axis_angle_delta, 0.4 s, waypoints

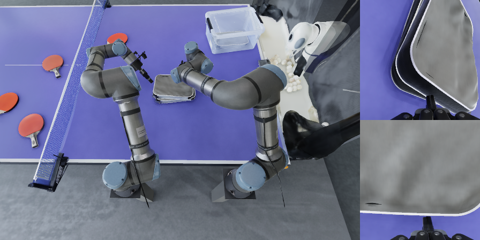R 642 -94 67, -1 -17 -99, 100 -5 0, 1. L 660 219 69, -43 -63 -65, -70 -23 68, 0. Camera -169 -3 1094, 46 2 -89, 1 -100 -1

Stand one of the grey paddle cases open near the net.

right position: -0.1 1.4 0.5; rotation: -0.05 -1.00 0.00 5.4; gripper: 0.0
left position: -0.3 -1.6 0.4; rotation: -0.14 -0.99 0.00 4.9; gripper: 0.0
